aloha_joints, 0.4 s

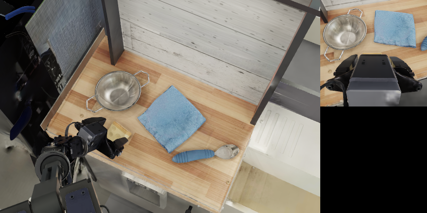R joints 48 -2 60 -78 40 127, 222 99 54, 66 -19 -73, -25 -97 3, 55. Camera 3 -117 853, 36 18 -92, 45 -90 0
[0.835, -0.034, 1.040, -1.356, 0.694, 2.225, 0.98]

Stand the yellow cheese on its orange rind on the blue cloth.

[0.822, -0.006, 1.039, -1.413, 0.684, 2.281, 0.99]
